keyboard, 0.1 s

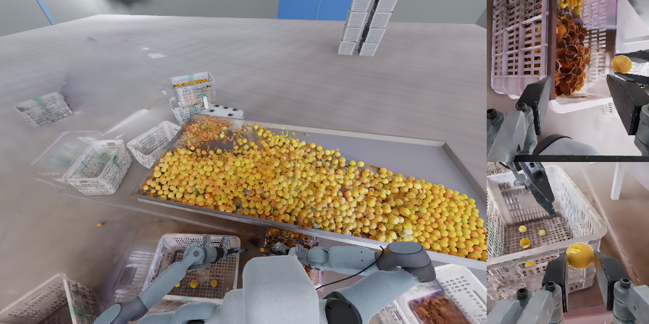R 81 1107 385, -86 42 29, 31 -1 95, 24. L -24 1108 383, 79 56 26, 60 -80 -10, 50. Camera 1504, -2 72 70, 100 2 0

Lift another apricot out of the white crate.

R> d25 r7 s6 e2 x7 L> a23 f18 w2 k2 q3 j3
